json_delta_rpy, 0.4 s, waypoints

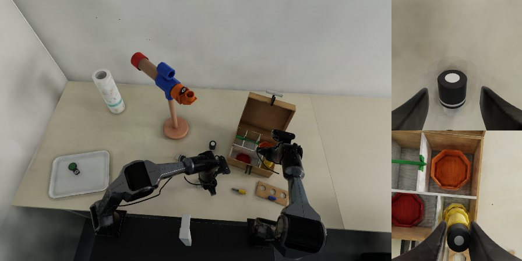R 279 -346 155, 33 -10 -94, -26 -97 1, 22. L 190 -74 55, 0 0 -100, -93 -37 0, 51. Camera -97 -41 1021, 48 2 -88, 6 -100 1

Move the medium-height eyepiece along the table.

{"right": {"position": {"x": -0.1, "y": 0.0, "z": -0.1}, "grip": 0.00}, "left": {"position": {"x": 2.0, "y": -0.2, "z": -31.2}, "rotation": {"roll": -0.9, "pitch": -0.5, "yaw": 0.2}, "grip": 0.52}}
